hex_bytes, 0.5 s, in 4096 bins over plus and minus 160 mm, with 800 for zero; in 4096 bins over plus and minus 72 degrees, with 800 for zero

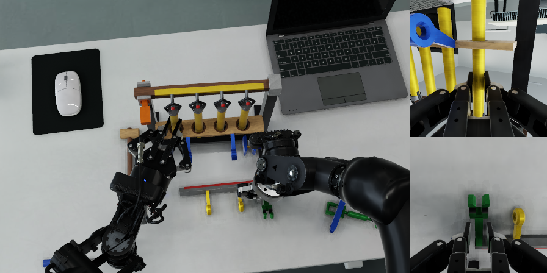R 132 1189 285, -1 100 4, -100 0 -10, 25. L -62 1026 389, 34 12 93, -94 -1 34, 16. Camera 1212, 0 94 33, 100 0 0

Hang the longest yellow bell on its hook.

8008008008007FF7F4FFF7FE806802800800800A59
